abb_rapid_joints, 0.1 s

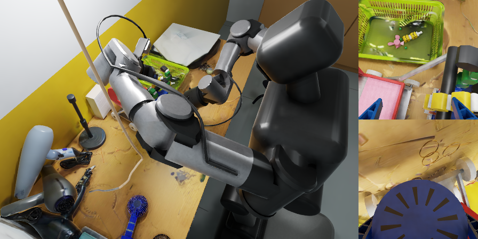R joints -79 -53 90 -121 163 -70 37, 468 -58 91, 74 17 -66, 12 92 38, 84. L joints -111 39 -91 -45 -29 -65 -30, 523 -51 284, 9 -69 -72, -99 -13 0, 68. Camera 118 469 866, 27 -53 -81, -89 -45 0
T_ROB_R: MoveAbsJ [-78.6,-52.5,90.0,-121.1,163.0,-69.5,37.3], vmax, fine, tool0;
T_ROB_R: g_MoveTo 84.0;
T_ROB_L: MoveAbsJ [-111.1,38.8,-91.3,-45.3,-29.3,-64.9,-29.7], vmax, fine, tool0;
T_ROB_L: g_MoveTo 67.7;

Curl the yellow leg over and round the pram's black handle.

T_ROB_R: MoveAbsJ [-78.6,-52.4,90.0,-121.2,163.0,-69.5,37.2], vmax, fine, tool0;
T_ROB_R: g_MoveTo 43.2;
T_ROB_L: MoveAbsJ [-110.0,39.6,-90.5,-47.4,-29.0,-66.0,-26.5], vmax, fine, tool0;
T_ROB_L: g_MoveTo 69.4;
